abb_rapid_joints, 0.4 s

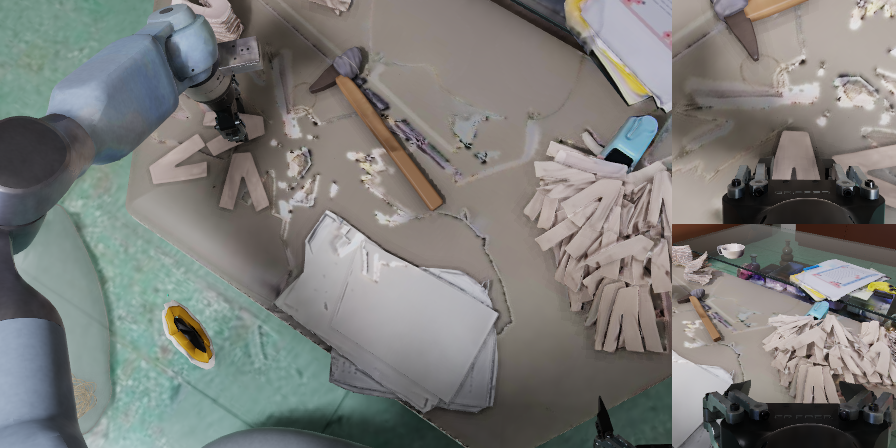R joints -112 76 72 135 17 -32 -38, 302 -336 238, 78 21 -59, 27 -96 3, 95. L joints -14 -59 83 -42 -44 23 48, 605 284 14, 7 -16 -98, -91 -41 0, 48. Camera 120 0 1303, 27 7 -96, 26 -97 0
T_ROB_R: MoveAbsJ [-112.0,76.0,71.6,135.0,17.4,-31.5,-38.3], vmax, fine, tool0;
T_ROB_R: g_MoveTo 94.7;
T_ROB_L: MoveAbsJ [-14.4,-59.2,83.2,-42.4,-44.1,22.6,47.6], vmax, fine, tool0;
T_ROB_L: g_MoveTo 47.7;

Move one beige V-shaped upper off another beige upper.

T_ROB_R: MoveAbsJ [-105.9,68.7,59.2,133.8,16.9,-35.6,-29.4], vmax, fine, tool0;
T_ROB_R: g_MoveTo 51.8;
T_ROB_L: MoveAbsJ [-15.2,-58.5,83.1,-44.5,-44.1,24.1,47.2], vmax, fine, tool0;
T_ROB_L: g_MoveTo 62.7;
